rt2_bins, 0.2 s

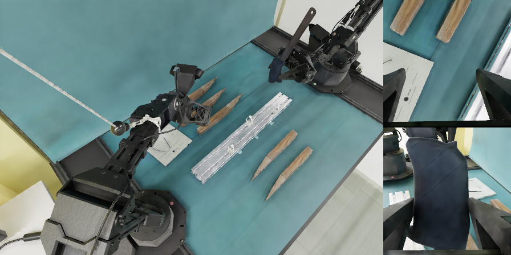R 68 -122 217, 26 97 2, 97 -26 -1, 47. L 143 191 169, 17 -49 -85, -85 -51 13, 64. Camera -211 496 792, 42 -37 -83, -66 -75 0

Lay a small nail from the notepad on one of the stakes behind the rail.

0 127 128 128 108 56 132 243 142 132 126 153 128 112 0
